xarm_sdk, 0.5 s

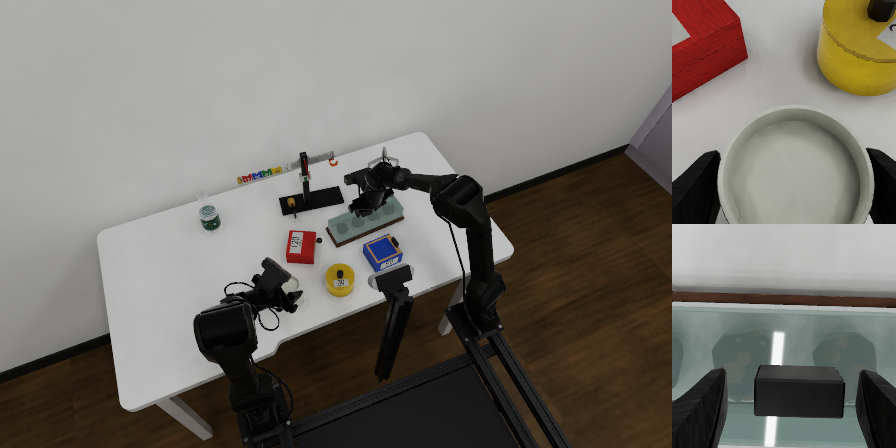R 411 -177 80, 20 1 -98, 6 -100 0, 54. L 251 133 96, 35 -68 -65, -89 -45 -1, 59. Camera -316 243 1181, 53 -23 -81, -40 -92 0
right.set_servo_cartesian([411.0, -176.9, 79.6, 179.9, -11.8, 3.6])
right.set_gripper_position(476)
left.set_servo_cartesian([250.7, 132.6, 96.5, -179.0, -49.6, -64.1])
left.set_gripper_position(524)

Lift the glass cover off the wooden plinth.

right.set_servo_cartesian([411.3, -177.4, 72.7, 179.5, -11.1, 3.4])
right.set_gripper_position(455)
left.set_servo_cartesian([250.5, 132.6, 96.3, -179.0, -49.6, -64.2])
left.set_gripper_position(511)
